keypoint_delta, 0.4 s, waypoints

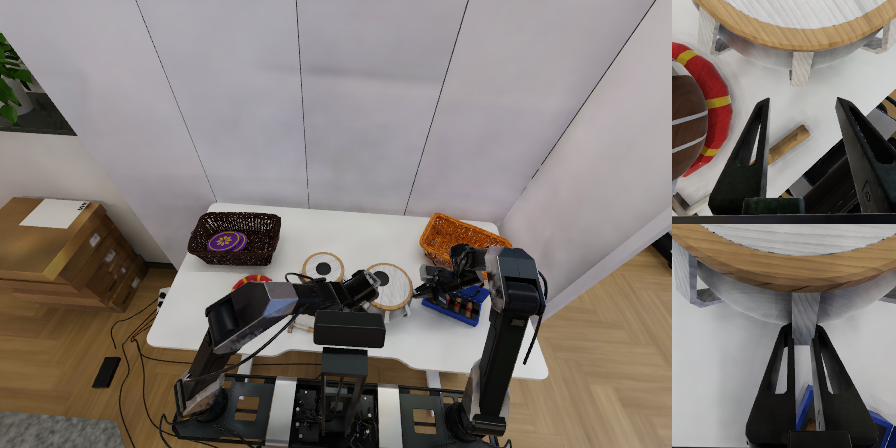R 269 837 435, -70 71 4, 5 0 100, 12. L 84 796 363, 39 86 33, 66 -1 -75, 44. Camera 928, 2 76 65, 100 -2 0

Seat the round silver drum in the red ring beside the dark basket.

R500500500501500512499500488 L506516504496501506501499499
